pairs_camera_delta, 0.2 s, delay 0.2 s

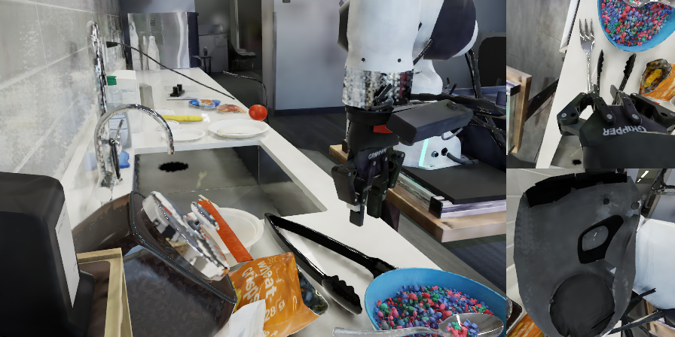R 172 69 607, 3 93 35, -80 23 -55, 37. Camera 553, 0 -94 -35

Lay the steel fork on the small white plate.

position x=+60 y=+32 z=-8 rotation rx=-0.5 ry=-1.3 rz=+1.2 grip=+1
